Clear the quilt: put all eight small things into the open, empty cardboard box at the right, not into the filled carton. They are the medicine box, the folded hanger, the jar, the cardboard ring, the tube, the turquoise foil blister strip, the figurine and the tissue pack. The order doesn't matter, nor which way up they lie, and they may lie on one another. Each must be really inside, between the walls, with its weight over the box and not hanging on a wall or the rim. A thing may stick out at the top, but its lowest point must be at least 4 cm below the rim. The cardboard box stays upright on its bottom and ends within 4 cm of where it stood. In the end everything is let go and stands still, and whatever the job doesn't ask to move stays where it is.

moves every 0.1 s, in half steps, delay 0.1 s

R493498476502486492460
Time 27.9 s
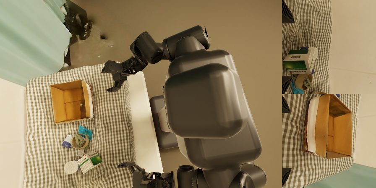C577 R447702311423560478470496595094e557690352 L467698195403524497497500600095e612678206

R487498453502474482460
R472486447504470482460
R471490453506466479460e328452594
R470488445505462475467e320436582
R468488445506462473477e324424564
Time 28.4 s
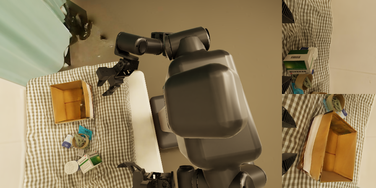C577 R445702297441571461447502584038e530686360 L467698195403524497497500600095e612678206

R466492446507464475488e343418542
R468496449506468479495
R479498443504466478500
R479496445504468478500e396424491
R476494448507468483500
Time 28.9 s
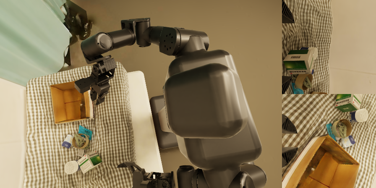C577 R440701281473582450424514563026e497669364 L467698195403524497497500600095e612678206

R474496448509468487500
R475496440513466497500
R474496436518466504500
R479496432518464504500e428420441
R476496436518464504500e437412440
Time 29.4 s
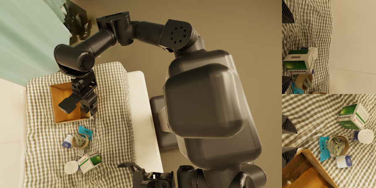C577 R434700265492588454409512539026e477650353 L467698195403524497497500600095e612678206

R473498440519466506500
R476500438519466506500
R476504438519464506500
R473508440519464506500e471420410
R473516443519466506500e483434405
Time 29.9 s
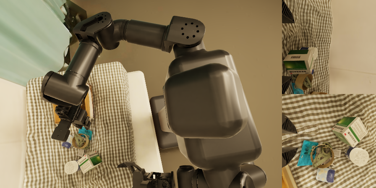C577 R429700250501594465401506511026e466633337 L467698195403524497497500600095e612678206

R470522449519468506500
R481516472512482502500
R486522481509484504500
R484530478511480504500
R493534474512478502500
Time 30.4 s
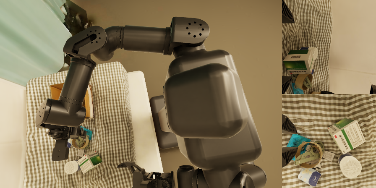C577 R425706238505597478401502486026e464624319 L467698195403524497497500600095e612678206

R492518488508490502500
R492518498504496501500
R495520497
R500524500502498500500
R502518498
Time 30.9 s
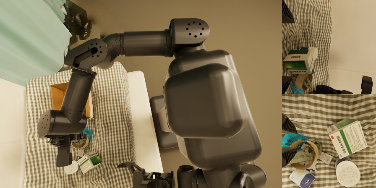C577 R424711236506598482402502480026e465626312 L467698195403524497497500600095e612678206

R500516498502498500500e503520496
R498516498e503522496
R503516496500498498500
R501514496
R500510498
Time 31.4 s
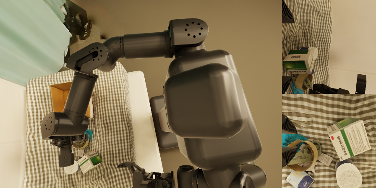C577 R424714236506598483402502479026e465629310 L467698195403524497497500600095e612678206

R502506500
hold
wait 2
R498522500500498502500
R496540499
R500534500
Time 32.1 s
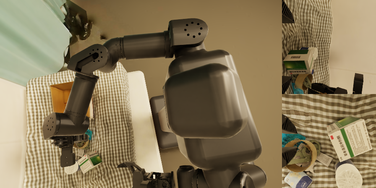C577 R423719236505598483403502478026e466631310 L467698195403524497497500600095e612678206

R500526498
R498526498
R500530500
R500524498
R500512498
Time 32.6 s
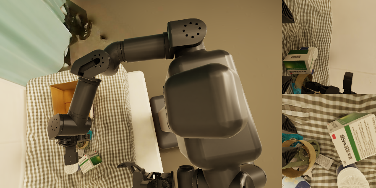C577 R424725235506598483403502478026e467636308 L467698195403524497497500600095e612678206

R500510498e504518499
R498512500e504520499
R504516499
R500514498
R501512496
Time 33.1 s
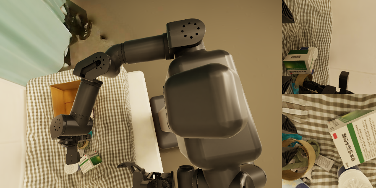C577 R423728235505598484403502478026e467639308 L467698195403524497497500600095e612678206

R500510498
R500504500
hold
hold
hold
R500500500500500500474
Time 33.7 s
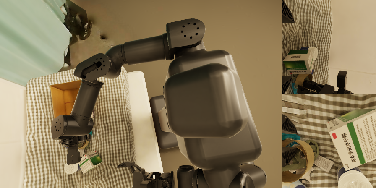C577 R424729235506598483403502478026e468640307 L467698195403524497497500600095e612678206

R500500500500500500474
R500500500500500500482
hold
hold
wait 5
R486482518
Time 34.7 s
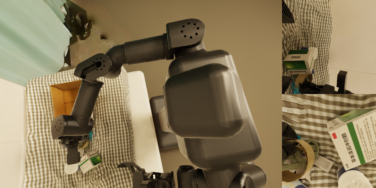C577 R424729235505598483403502478005e467639307 L467698195403524497497500600095e612678206

R472464535
R467436534502512500496
R479420522506524499496
R491410506506530499496
R494410501506534499496
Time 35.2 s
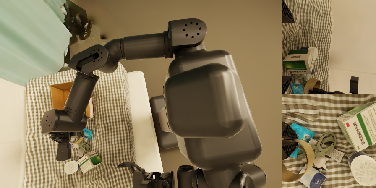C577 R419717242505599486401504490005e466632310 L467698195403524497497500600095e612678206

R493412505506534499496
R489412512506534501496
R485422534508536500496
R483432545508536500496
R480452559506534499496
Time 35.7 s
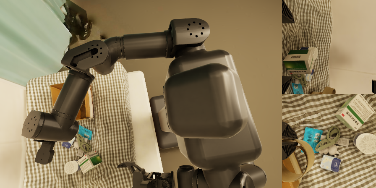C577 R417696249503600494403504525005e466621307 L467698195403524497497500600095e612678206

R479466563506532499496
R484480548504524501496
R487488546504522501496
R483490562504528499496
R476488558506524501496
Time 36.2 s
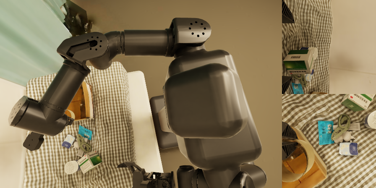C577 R414692263503600498412504547005e465616310 L467698195403524497497500600095e612678206

R476492558506524501496
R485502564506528499496
R482500558506524501496
R483508556506524501496
R488522559506528499496
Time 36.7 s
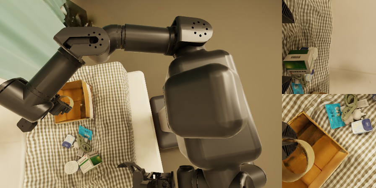C577 R411692276503600502423502564005e465612311 L467698195403524497497500600095e612678206

R487518553506524499496
R495530546506524499496
R501546543508528500496
R500540539506524499496
R503546527506524499496
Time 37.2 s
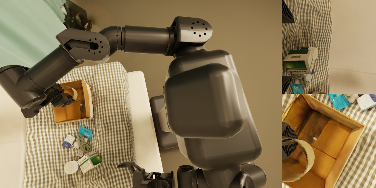C577 R409701288505600507440497580005e465616311 L467698195403524497497500600095e612678206

R508558522506528499496
R508552520505522497496
R508546512502520498496
R509544504504518499496
R512544502502516498496
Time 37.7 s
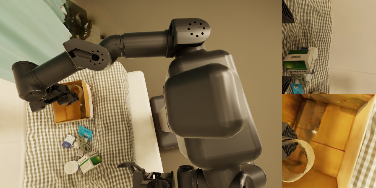C577 R411712292507599510454494589005e465624308 L467698195403524497497500600095e612678206

R508534500502512500496
R504520501500508500496
R504516499
R503516496
R504518499
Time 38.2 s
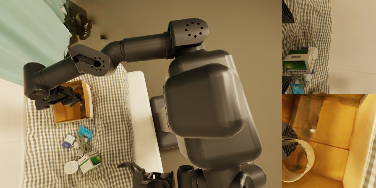C577 R413719292508599511461493592005e466630306 L467698195403524497497500600095e612678206

R504516499e495500524
R504514499e495498524
R497512524508498502496
R501510506
R502510498
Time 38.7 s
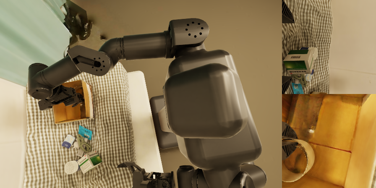C577 R414723292508599511461493592005e466631309 L467698195403524497497500600095e612678206

R500506500
hold
Re498498510
Re498498512
Re498498512
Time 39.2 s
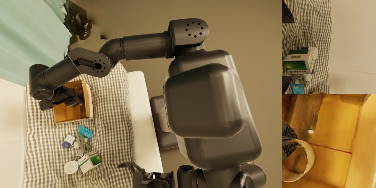C577 R414724292509599511461493592005e466631309 L467698195403524497497500600095e612678206

Re498500512
Re498500512
R500500498498500500516e498494512
R500500498498500500516e497496514
R499500504500500500513
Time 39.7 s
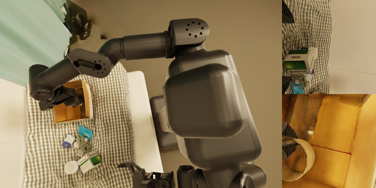C577 R414724292508599511461494592010e466630309 L467698195403524497497500600095e612678206

R502500500500500500505
hold
hold
hold
hold
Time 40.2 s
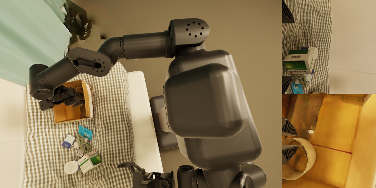C577 R414724292508599511460493592019e465630310 L467698195403524497497500600095e612678206

hold
hold
hold
R492474498500496502540
R486448497500492502540
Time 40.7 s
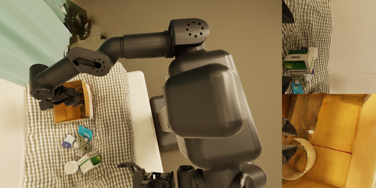C577 R414723292508599511460493591023e465629310 L467698195403524497497500600095e612678206

R485436493497478504538
R488440487497466505520
R495444474495462503509
R499448465495460503500
R503456456495460505500
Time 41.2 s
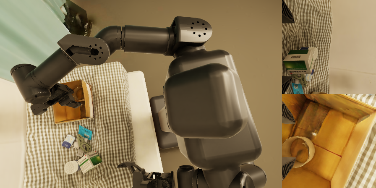C577 R411709289503599510439494579065e465616314 L467698195403524497497500600095e612678206

R506462452495462505500
R511470447495462503500
R511476445495460503500
R513484444497460505500
R518490442497462505500
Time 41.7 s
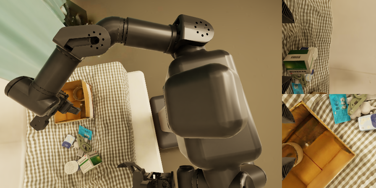C577 R412701277496600505416494554065e466606315 L467698195403524497497500600095e612678206

R520496441495462503500
R518498442495460503500
R517500444497460505500
R519500445497462505500
R519500445497462504500
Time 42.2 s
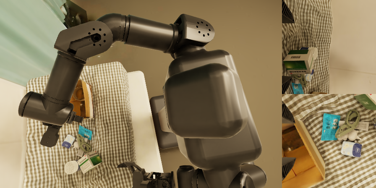C577 R416700261490599498402490519065e467602314 L467698195403524497497500600095e612678206

R519502445497462504500e496512499
R517506444497462505500e493520503
R524512442496462501500
R522514443496462501500
R517518448497462504500
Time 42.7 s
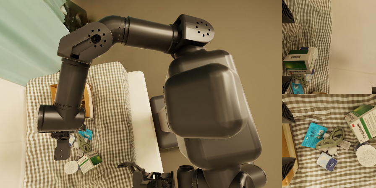C577 R419700247488599491402487488065e467604313 L467698195403524497497500600095e612678206

R514524450497464505500e495528495
R514530452497464504500e493538496
R518540453496462501500
R509542457495462503500
R504550468497464504500
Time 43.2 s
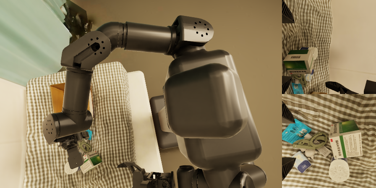C577 R422706234488598483412481456065e466610311 L467698195403524497497500600095e612678206

R499554473497464504500e494556499
R498554481497466504500e493562505
R499548485496474501500
R498538489498480502500
R497532495500488500500
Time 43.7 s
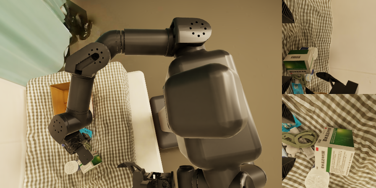C577 R422718228490597476430476433065e465621310 L467698195403524497497500600095e612678206

R498528498e500538500
R496522499500498500500e501538504
R501518496
R499516496500498500500
R497516495
